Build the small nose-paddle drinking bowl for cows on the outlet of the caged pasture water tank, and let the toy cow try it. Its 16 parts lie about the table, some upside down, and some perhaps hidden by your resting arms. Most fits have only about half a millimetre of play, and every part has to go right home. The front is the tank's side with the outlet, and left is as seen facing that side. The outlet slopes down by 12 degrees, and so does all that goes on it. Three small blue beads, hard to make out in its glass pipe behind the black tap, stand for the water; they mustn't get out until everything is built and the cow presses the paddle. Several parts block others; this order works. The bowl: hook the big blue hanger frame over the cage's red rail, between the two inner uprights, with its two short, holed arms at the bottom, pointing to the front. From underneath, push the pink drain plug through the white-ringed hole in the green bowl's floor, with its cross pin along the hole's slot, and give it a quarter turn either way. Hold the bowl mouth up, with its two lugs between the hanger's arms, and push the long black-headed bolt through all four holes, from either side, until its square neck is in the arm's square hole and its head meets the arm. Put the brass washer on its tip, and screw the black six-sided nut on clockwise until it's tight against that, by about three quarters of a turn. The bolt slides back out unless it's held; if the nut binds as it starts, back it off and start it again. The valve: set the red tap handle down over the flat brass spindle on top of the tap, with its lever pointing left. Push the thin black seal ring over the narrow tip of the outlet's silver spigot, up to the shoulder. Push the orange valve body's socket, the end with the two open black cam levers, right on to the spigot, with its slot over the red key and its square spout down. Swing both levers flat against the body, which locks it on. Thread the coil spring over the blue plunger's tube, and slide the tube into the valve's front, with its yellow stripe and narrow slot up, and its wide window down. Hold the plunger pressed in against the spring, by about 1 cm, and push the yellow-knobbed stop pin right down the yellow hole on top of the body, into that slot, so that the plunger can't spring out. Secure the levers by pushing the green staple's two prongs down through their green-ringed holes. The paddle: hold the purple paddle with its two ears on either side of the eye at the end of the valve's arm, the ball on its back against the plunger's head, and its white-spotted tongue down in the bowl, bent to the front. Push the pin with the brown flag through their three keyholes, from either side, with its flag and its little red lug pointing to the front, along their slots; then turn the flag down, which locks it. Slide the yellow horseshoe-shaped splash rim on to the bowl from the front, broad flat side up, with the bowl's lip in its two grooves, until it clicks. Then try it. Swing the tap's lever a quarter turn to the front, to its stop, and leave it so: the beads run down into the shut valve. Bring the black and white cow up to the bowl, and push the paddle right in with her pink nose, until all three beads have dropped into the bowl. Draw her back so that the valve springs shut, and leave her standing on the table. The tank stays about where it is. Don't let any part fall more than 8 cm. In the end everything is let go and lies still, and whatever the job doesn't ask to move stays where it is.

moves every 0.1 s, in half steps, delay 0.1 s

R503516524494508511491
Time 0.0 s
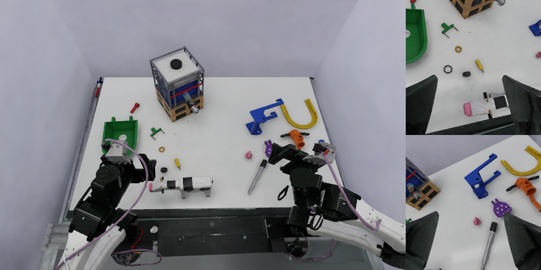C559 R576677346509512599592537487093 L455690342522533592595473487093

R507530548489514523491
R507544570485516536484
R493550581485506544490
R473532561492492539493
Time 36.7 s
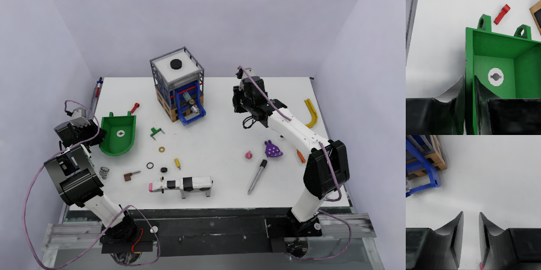C559 R542699408477559577597507524019 L401728395512546588593464507010

R537558416459518501500 L500504500
R539566409457520499500 L500504500
R538558420463518498500 L500504500
R540562413458520497500 L500504500
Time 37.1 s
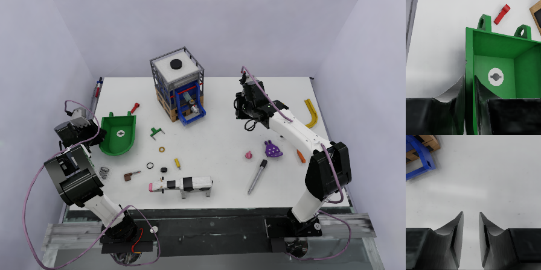C559 R545705400482571568598511515019 L401728395512546588593464507010

R541562409456522495500 L500504500
R538554420462520496500 L500504500
R542560411458522495500
R542562405456524493500
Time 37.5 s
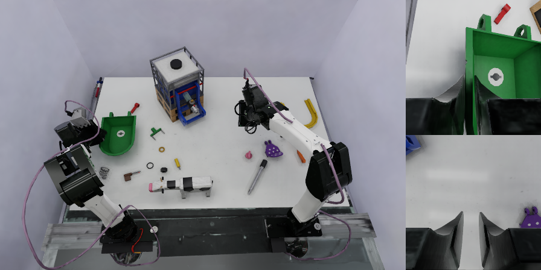C559 R548711393487580559599512506019 L401728395512547588593464507010

R548568393451528490500
R549570389448528489500
R541558407457524489500
R538556414459522489500
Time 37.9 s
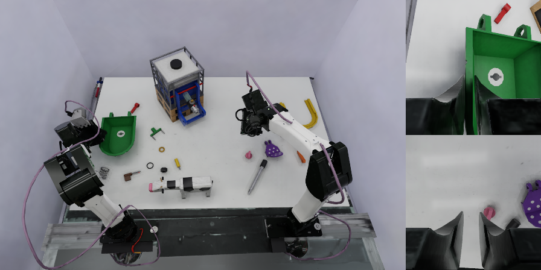C559 R552717383493589546599511493019 L401728395512547588593464507010

R538556422461522488500
R538560422460520486500
R535558429464518487500
R531558438469512488500
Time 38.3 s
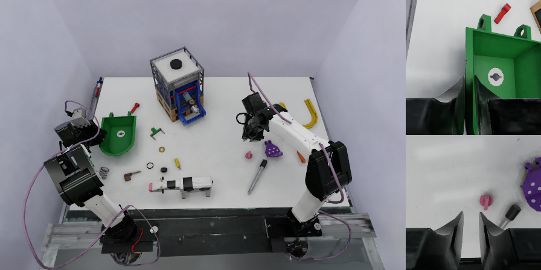C559 R554721379498593537598509484019 L401728395512547588593464507010

R529554446475508489500
R526552453477506489500
R523552456479504490500
R520550461482504492500
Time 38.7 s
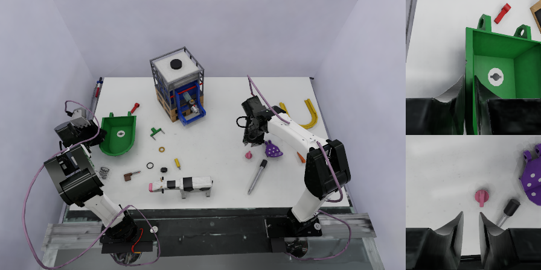C559 R555725376500594533598506482019 L401728395512547588593464507010

R520548463484504491500
R517546467486504493500
R518540469486504493500
R518534469486504493500
